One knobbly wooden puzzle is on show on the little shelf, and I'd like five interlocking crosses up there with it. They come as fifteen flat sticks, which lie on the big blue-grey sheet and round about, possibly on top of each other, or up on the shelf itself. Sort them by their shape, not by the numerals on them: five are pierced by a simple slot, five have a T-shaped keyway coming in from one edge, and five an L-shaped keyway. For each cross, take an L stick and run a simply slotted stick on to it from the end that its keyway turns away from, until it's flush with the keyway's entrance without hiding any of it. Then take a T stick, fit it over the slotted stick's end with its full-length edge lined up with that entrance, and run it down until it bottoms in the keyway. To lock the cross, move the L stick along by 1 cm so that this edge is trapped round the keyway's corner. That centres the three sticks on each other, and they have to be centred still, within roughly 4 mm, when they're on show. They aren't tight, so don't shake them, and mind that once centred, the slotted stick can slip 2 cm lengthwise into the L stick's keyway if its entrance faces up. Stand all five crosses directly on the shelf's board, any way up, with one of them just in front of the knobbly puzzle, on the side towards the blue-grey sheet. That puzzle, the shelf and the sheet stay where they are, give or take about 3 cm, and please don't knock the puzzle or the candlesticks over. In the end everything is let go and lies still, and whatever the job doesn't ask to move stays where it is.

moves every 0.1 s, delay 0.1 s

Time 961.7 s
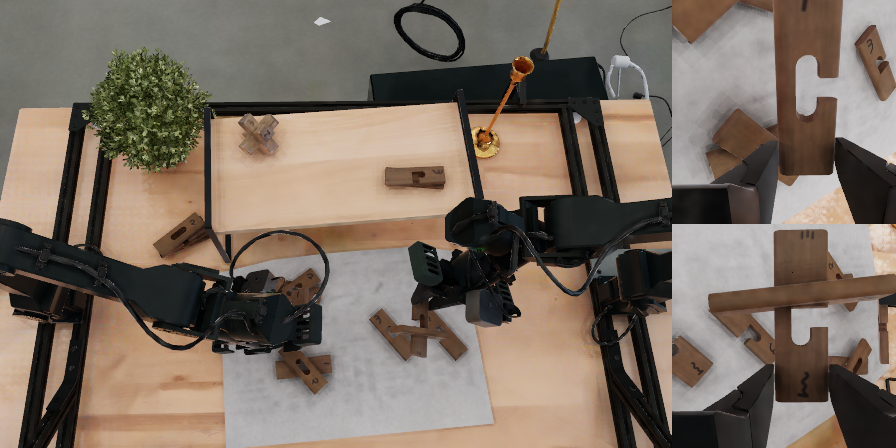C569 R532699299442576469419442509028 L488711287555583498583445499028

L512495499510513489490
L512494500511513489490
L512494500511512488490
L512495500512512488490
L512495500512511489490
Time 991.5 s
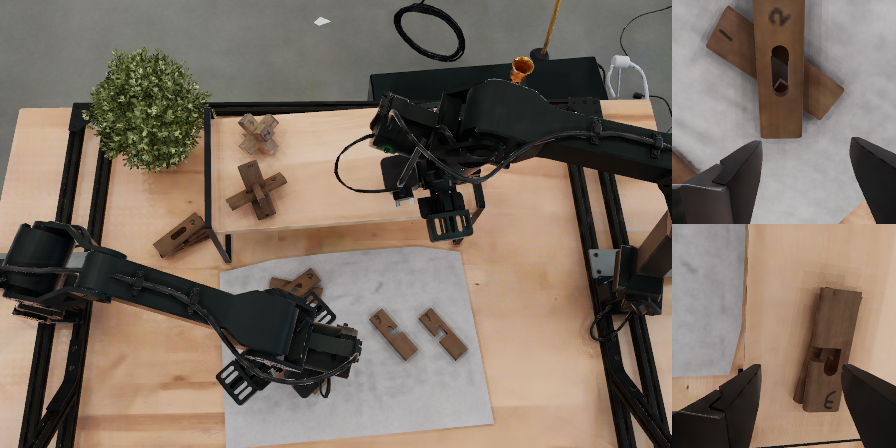C569 R531682339488598517480481596042 L481717282498600500428499431045

R509500503494501499500 L502501501
R508500503495503500500 L503501500
R508500503495504500500 L503500500
R507500503495504500500 L503500500
R506500502495503500500 L502500500
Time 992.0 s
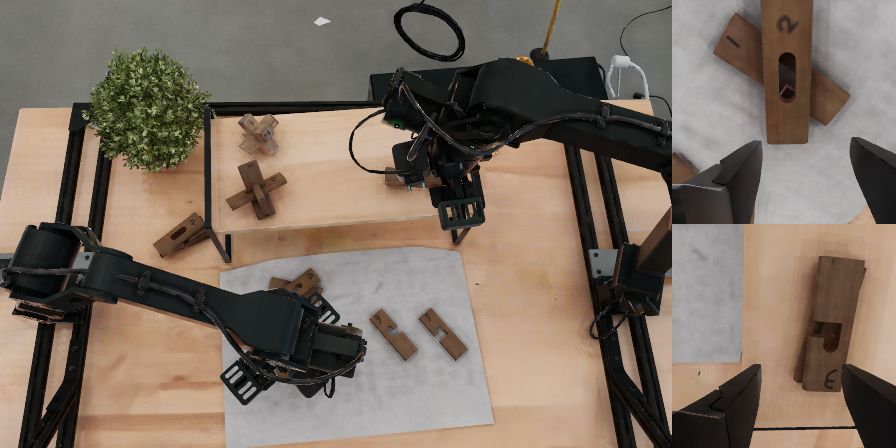C569 R535682340490599508482491598042 L482718282498600500428498431045

R505499502496503500500 L502500501
R504500502497502500500 L502501500
R504500502498502500500
R505500501498502500500
R504499502 L502500500
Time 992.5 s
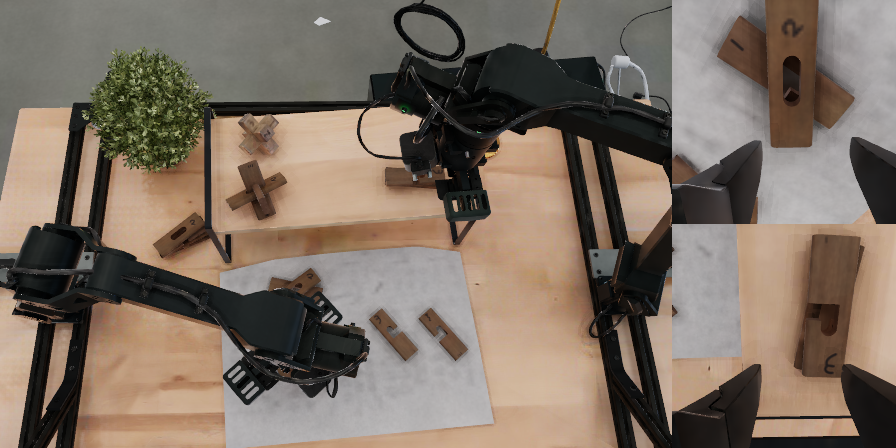C569 R538681342491600503487496599042 L483718282497600500428498431045

R505500502498502500500 L502500500
R505500502 L501500500
R505499501498502500500 L501500500
R505500501498502500500
R504500502 L502500500
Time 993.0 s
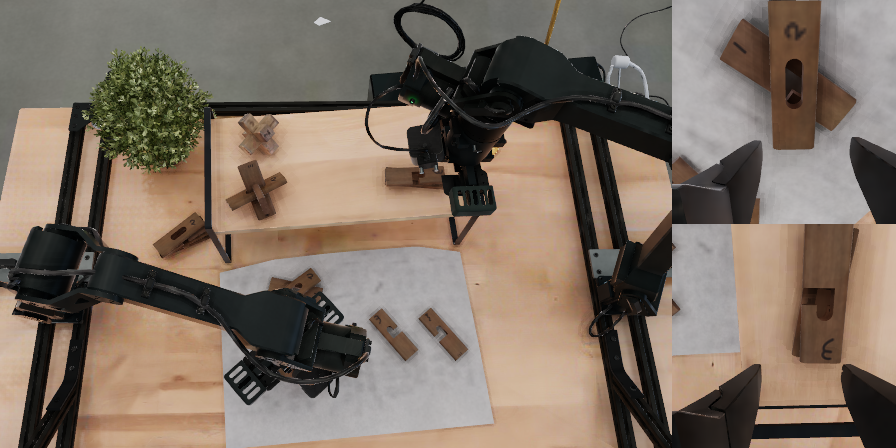C569 R540681342491600500490499599042 L483718282498600500428498431045

R504500502498501500500 L502501501
R504499501
R502500500
hold
hold
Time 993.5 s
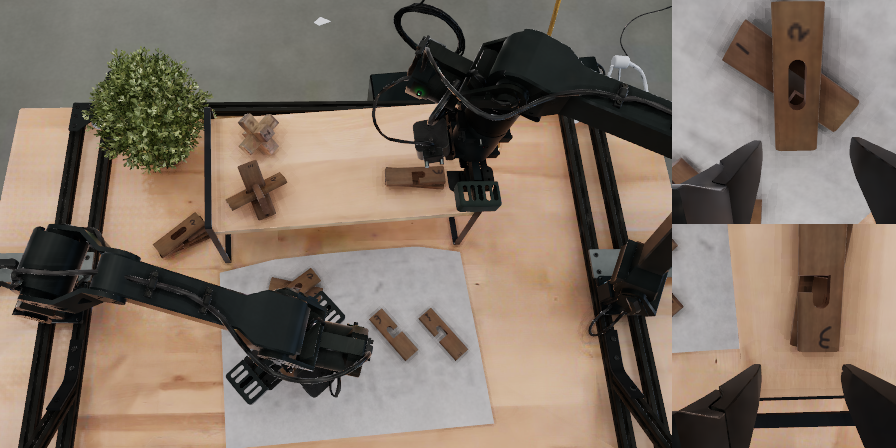C569 R542681343490600498492501600042 L484718283497600500428498431045

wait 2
R502506501500501500500 L500502500
R503511502 L500505502
R503512502 L499506502500501500500
R503510502 L499506502
R502507502 L500504501
R497503502 L500502501
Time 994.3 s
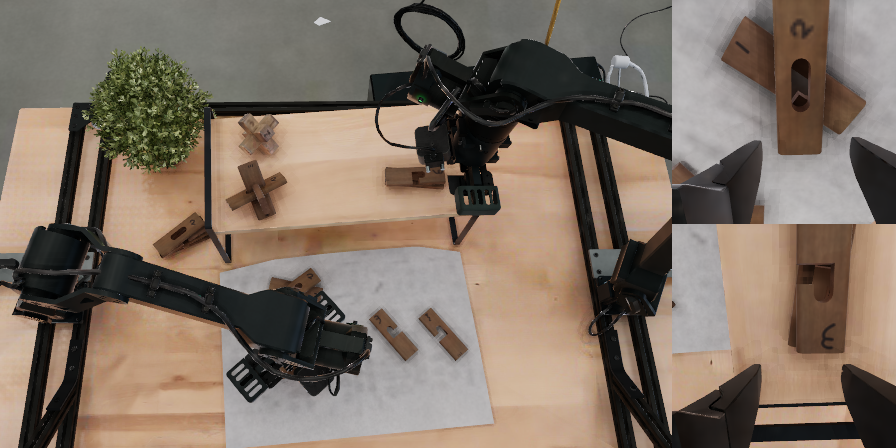C569 R543686344491600498492501600042 L484720283498600500427498432045

R494501503 L499503501
R492501503 L500504501
R493501503 L500503501
R493500503 L500502501
R494501503 L499503501
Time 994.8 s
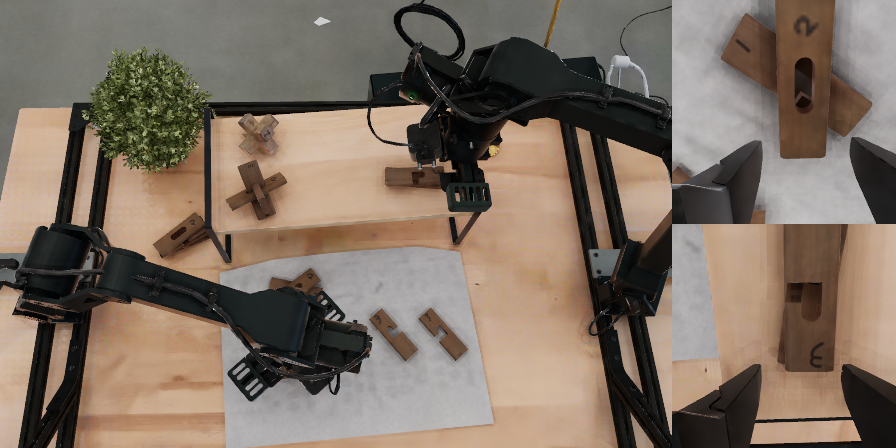C569 R540686345490600498492501600042 L484722284498600500427498432045

R495501502 L500502501
R496501502 L500502500
R495500502 L499502501
R497500501
R499501500 L499503500
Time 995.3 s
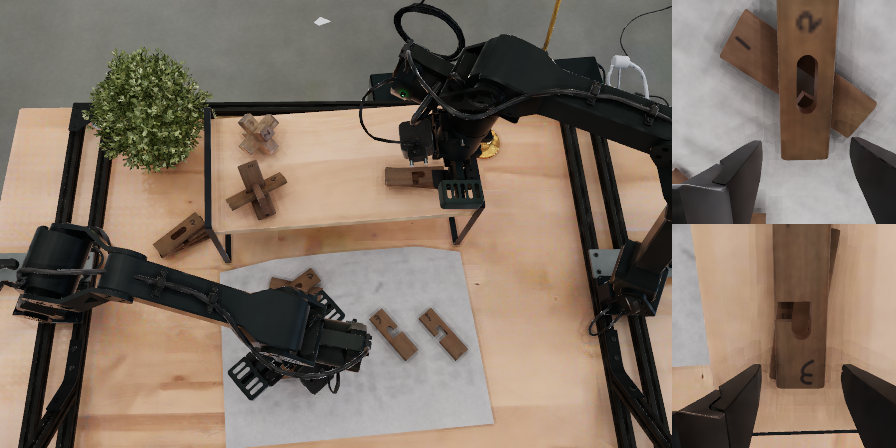C569 R538687346490600498492501600042 L483723284498600500427498432045

R499503500 L500504500
R500504500 L501505500
R500505500 L500505500
R500505499 L500505500
R500504500 L499506500
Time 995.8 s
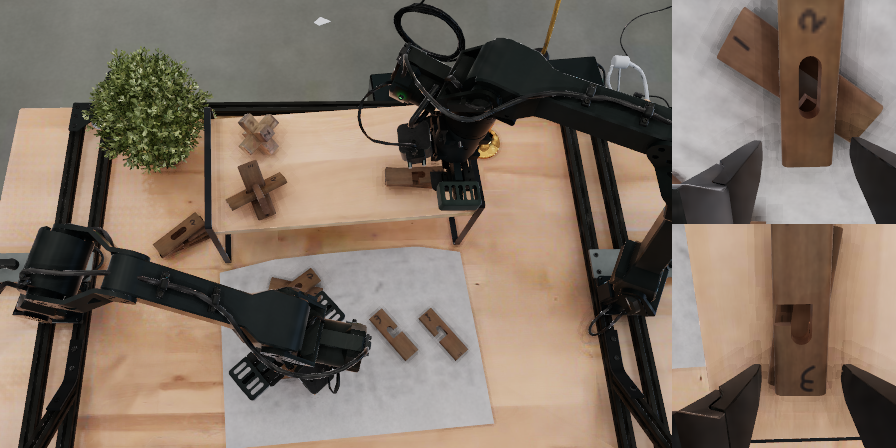C569 R538689346491600498492501600042 L484724284498600500427498432045

R500504500 L499505500
R500503500 L500503500
R500501500500500501460 L500502500500500500460
R500500500500500501460 L500501500500500500460
R499499499500500500471 L499500500500500500468
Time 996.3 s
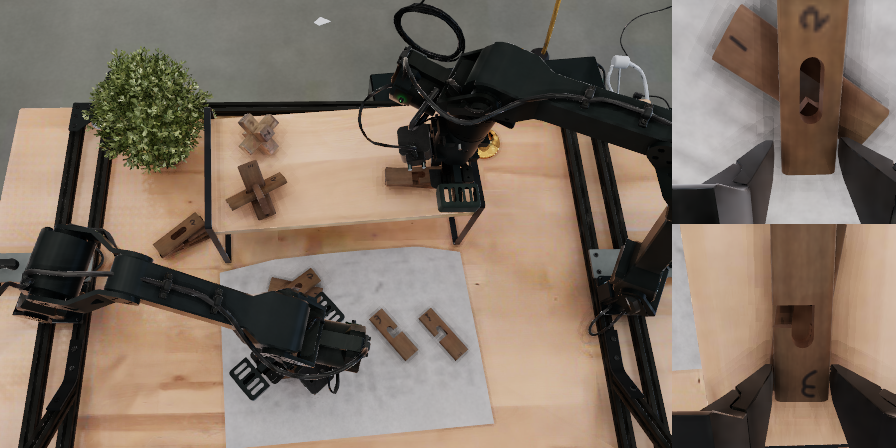C569 R538690346490599498492501600029 L484726284498600500427499432030

R500500500500500500473 L499500500500500500473
R500500500500500500473 L499500500500500501473
R500500500500500500473 L500501500500500501473
hold
hold
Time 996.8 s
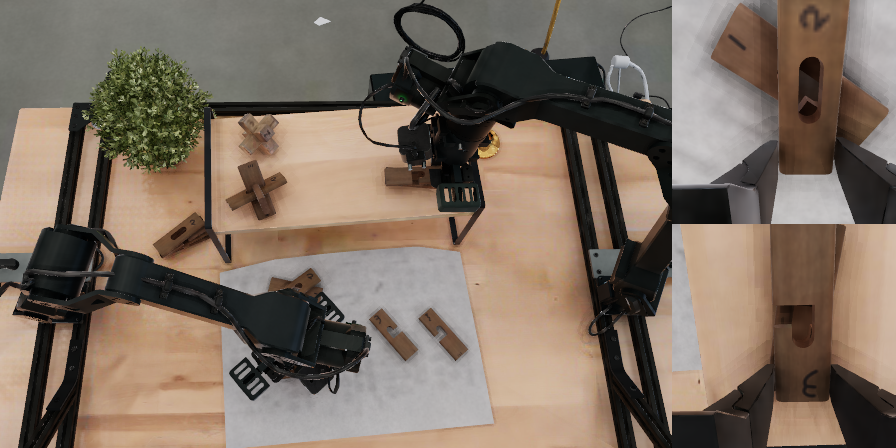C569 R538690346490599498492501600028 L483726284497600500427498432028

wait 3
R502495499 L500492500
R503488499 L500484500
R507490497 L501484502499500496490
R511495494 L503489502499500493490
R514498493 L504493503499500491490
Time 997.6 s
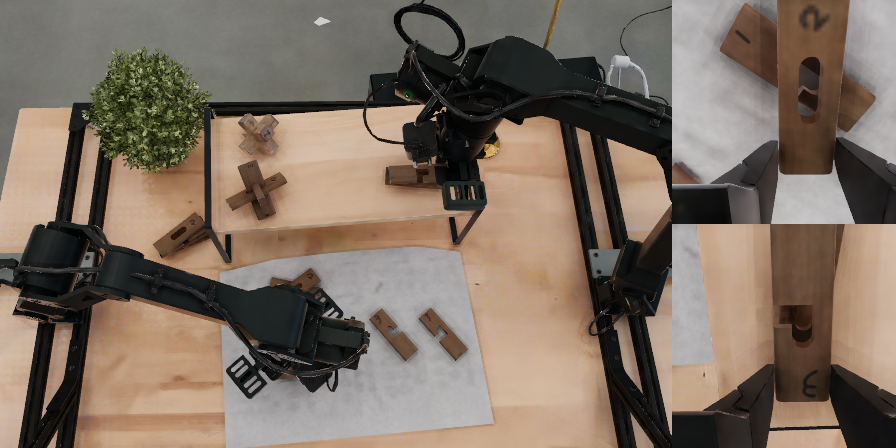C569 R539686345490599498492501600028 L483722285500600500427500432028

R513498494 L504492503499500491490
R511498495 L503493503499500493490
R504499491500498500490 L506491503499502490490
R499500487500496500490 L508489504500505485490
R498500490500497500490 L507492503500504488490
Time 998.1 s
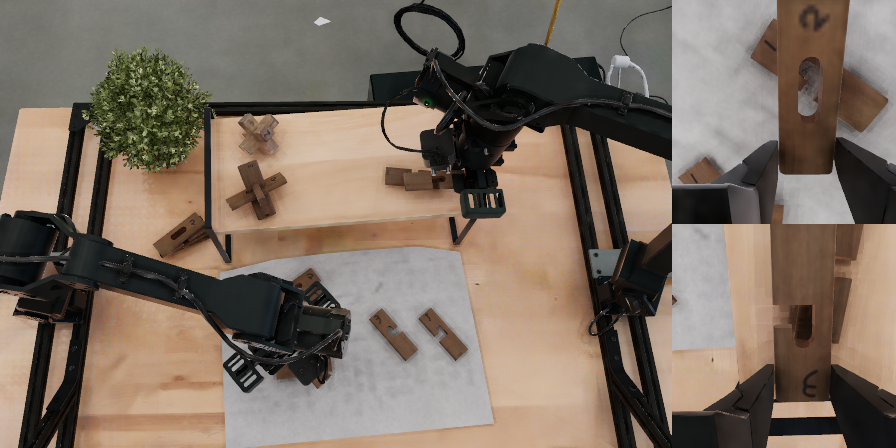C569 R544686342490599498491501600028 L486718286516599498427511433028

R498500490500497500490 L506493502501504490490
R497500488500496500490 L506492502501505490490
R497500485500495500490 L507491503501506489490
R499500491 L506493501500504493490
R498500491500497501490 L505494502501503493490
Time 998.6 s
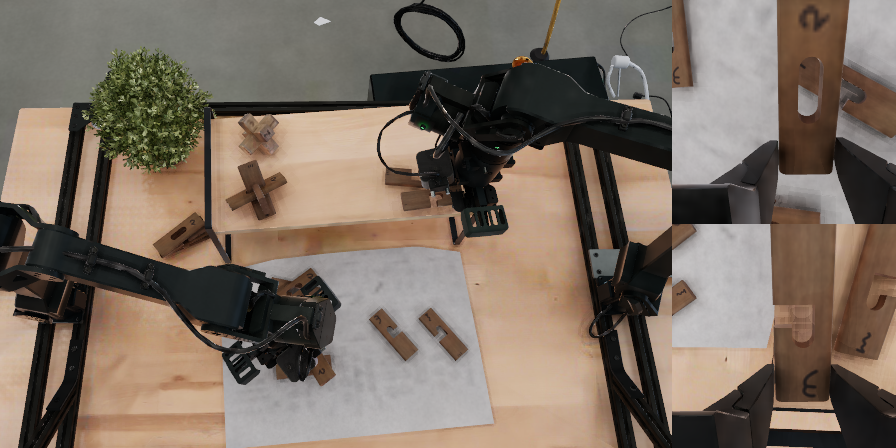C569 R543686336490599497483501599028 L489715288533594498424526440028

R497500488500496501490 L506492502502504491490
R497500485500495501490 L507491502502505489490
R497500489500496501490 L506492502501504492490
R497500489500496501490 L507493502502504492490
R497500487500496500490 L507492502502504491490
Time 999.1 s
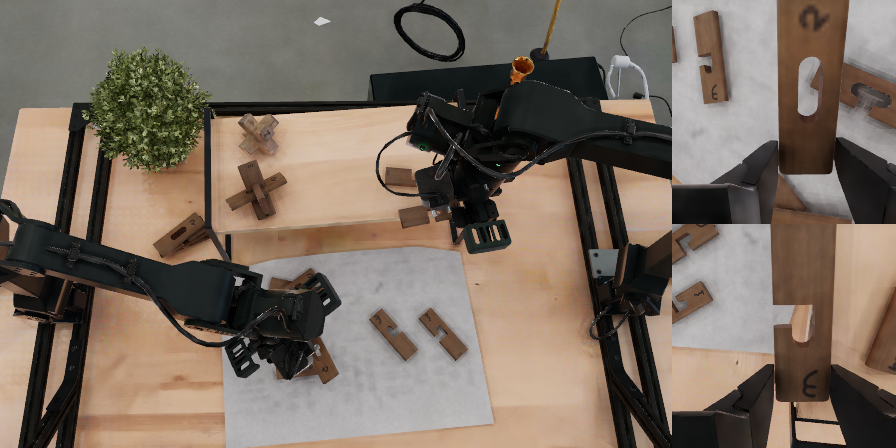C569 R542686330489599497477501597028 L492711289546589498425538446028

R497499485500495500490 L509490502503505489490
R497500488500496500490 L507492502502504491490
R497500489501496501490 L507492502502503492490
R496500488501496501490 L507491502503503491490
R496500486500496501490 L508490503503504489490
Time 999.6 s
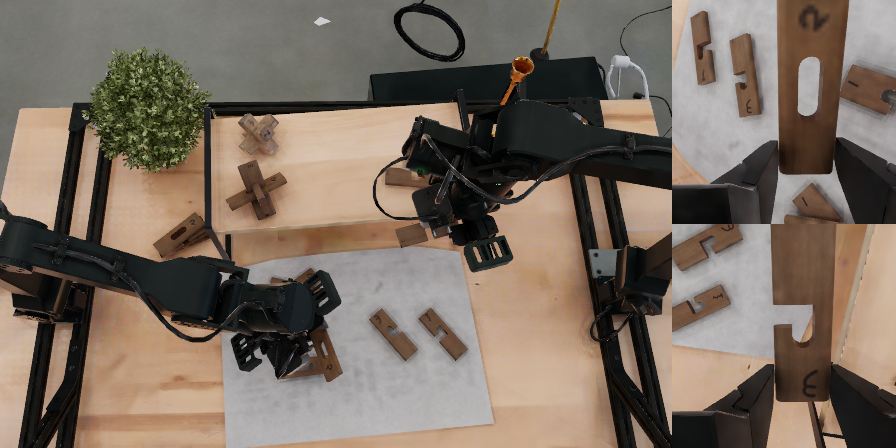C569 R541686324489599496469500595028 L496708290559581498428551453028

R497500489500497501490 L507492502503504491490
R497500489500496501490 L507493502503503492490
R496500487500495501490 L508492502503503491490
R496500485500495500490 L509490503504503489490
R497500489500497500490 L507491502503503491490
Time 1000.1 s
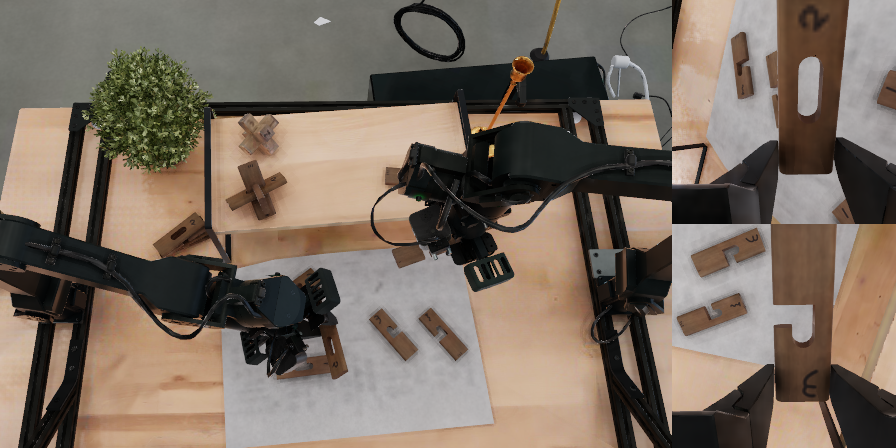C569 R539686318487599496462499593028 L500704291571571499435565461028

R496501489500496501490 L506493501503503492490
R496501487500496501490 L507492502504503491490
R496501485500495501490 L508491502505503490490
R497501488500496500490 L507492502504502491490
R497500490500497500490 L506493502503501492490
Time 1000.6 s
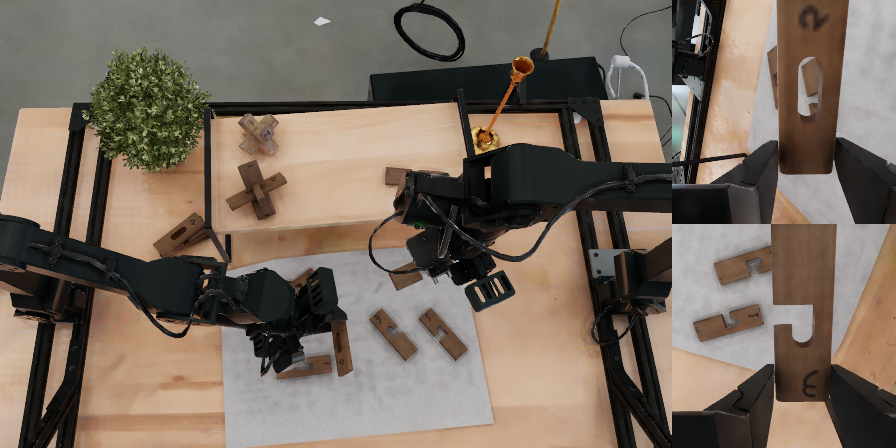C569 R537686311487599495455499590028 L503701292581559500444577470028

R496500489500497501490 L506493502503502492490
R496500489500496501490 L506493501504502491490
R497501490500496500490 L506494501504502492490
R497500493 L504495501503501494490
R498500494500498501490 L504496501503501494490
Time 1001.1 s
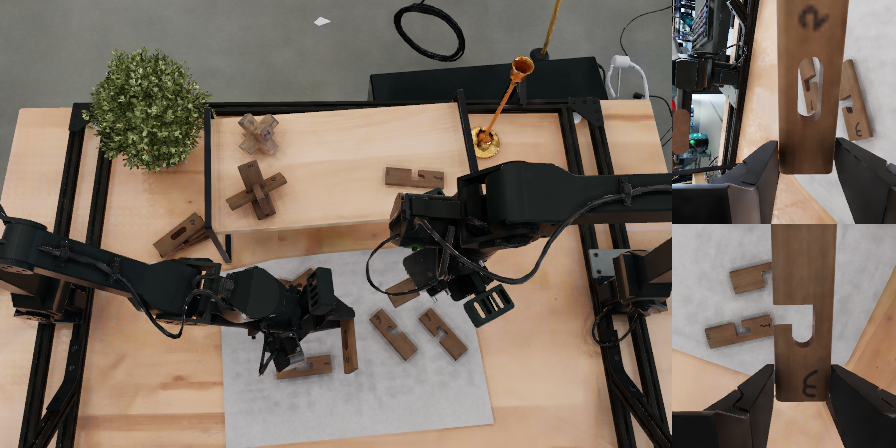C569 R536687306486599494451499587028 L506698293588548500454586477028

R498501493500498501490 L504496501503501494490
R498501493500497500490 L504495501504501493490
R498500493 L504495501503501493490
R498500494500498501490 L503496501503501494490
R499500496 L502496500502501496490
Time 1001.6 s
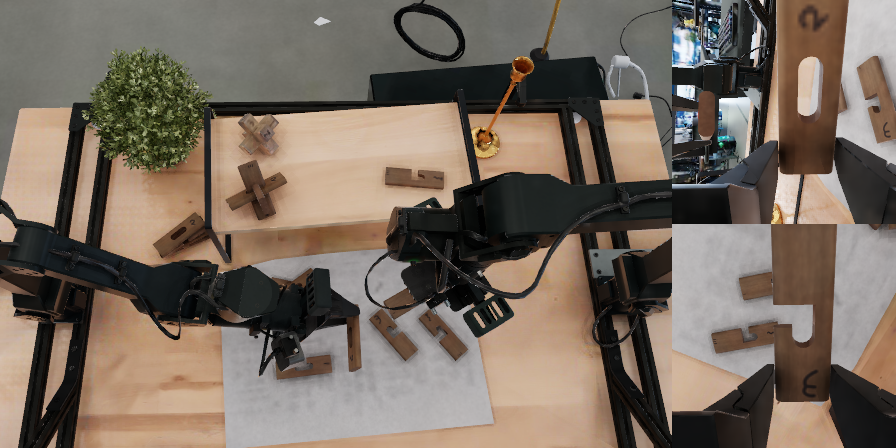C569 R535687303486599493447498585028 L508696294593538501463591483028

R499501497 L503497501502500496490
R499500496500499500490 L503497500503500494490
R499500495501498500490 L503496500504501493490
R499501495 L503495501504501493490
R498501496500499500490 L503496501503500493490
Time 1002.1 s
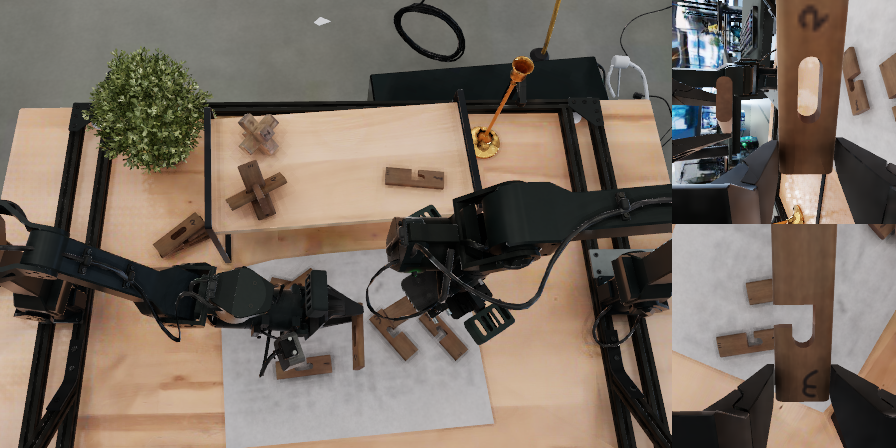C569 R535687301485599493445498583028 L510694294596529503472595489028

R499500497 L502497501502500495490
R499500497500499500490 L502496500503501495490
R499500496 L503496501504500494490
R499500496500498500490 L503496501504500493490
R499500496 L504495500504500492490
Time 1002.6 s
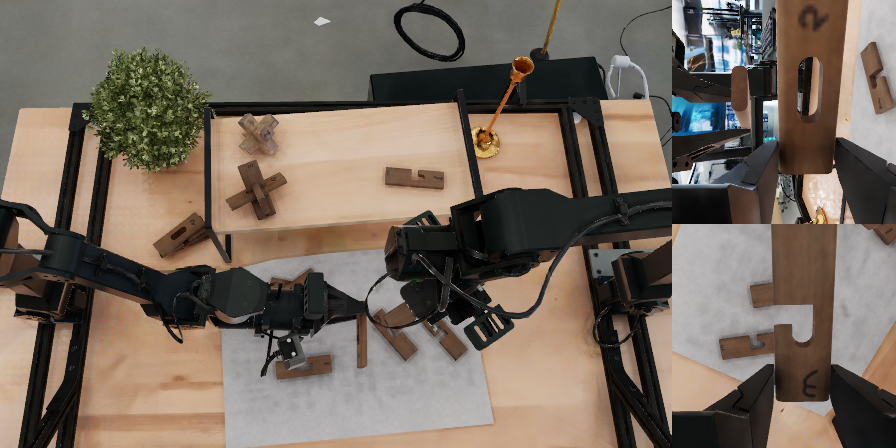C569 R534687299486599493443497582028 L511693295598519503481598495028

R499500497 L503496500504500493490
R500500498 L501498501502500497490
hold
hold
hold
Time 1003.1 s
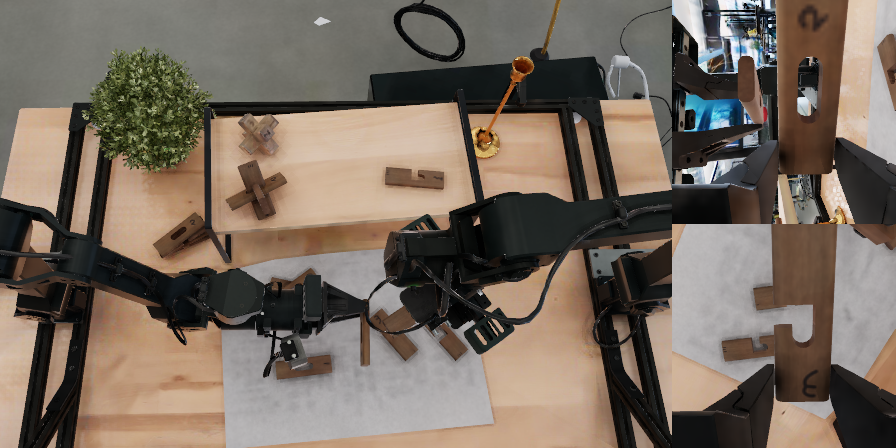C569 R534688298486599493442497582028 L512692295599513504487599499028

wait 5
R499502500
R498504499
R498506500
R498505499500499501490
R499505499
R498505500
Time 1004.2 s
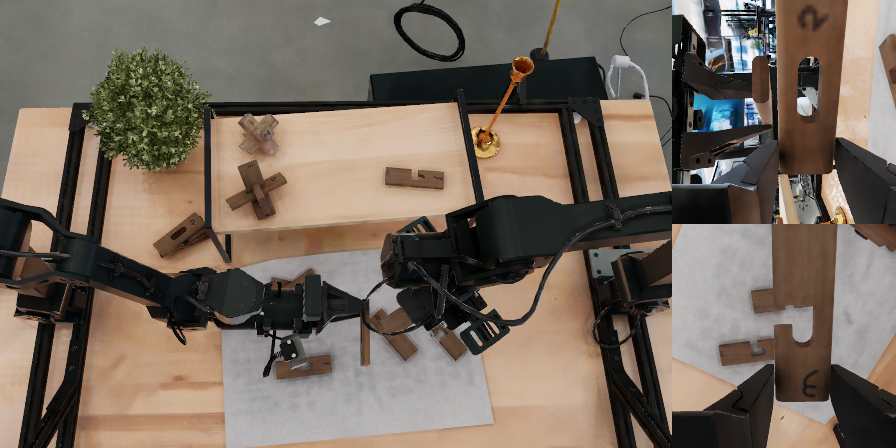C569 R533689298485599493443497582028 L512692295599513504487599499028

R498505500
R498505499
R499505499
R499505500500500501490
R498505499
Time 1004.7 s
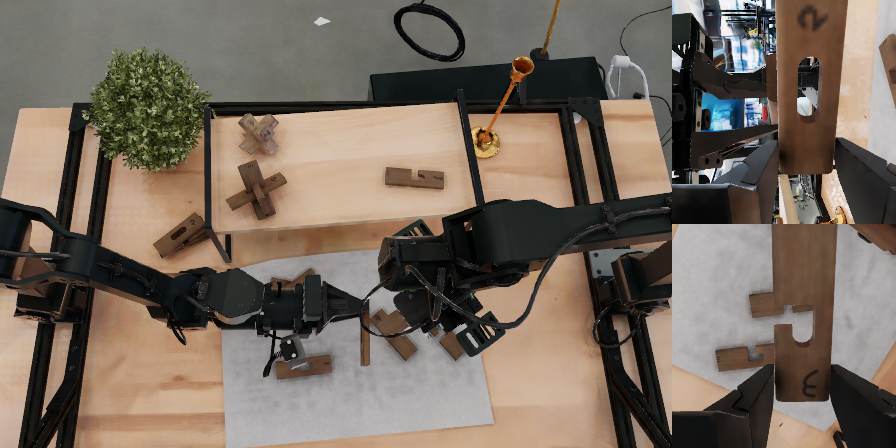C569 R532692298484599493442497582028 L512692295599513504487599499028

R498504499
R498505499
R498506500
R498505500500500501490
R499505500
